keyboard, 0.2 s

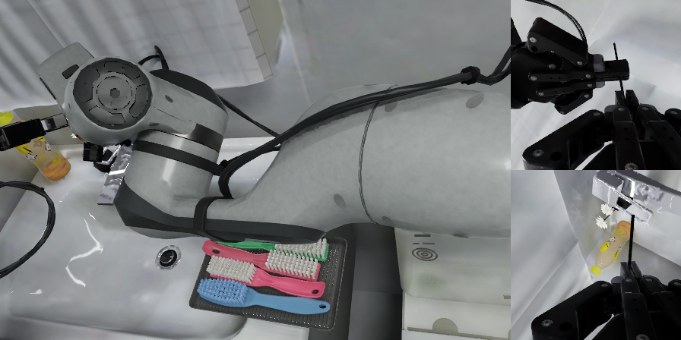R -406 412 519, -58 56 59, -26 56 -79, 2. L -446 383 510, 83 29 48, -56 51 66, 5. Camera 715, -23 74 63, 96 29 0

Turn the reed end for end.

R> d1 x2 L> a6 r3 s2 z21
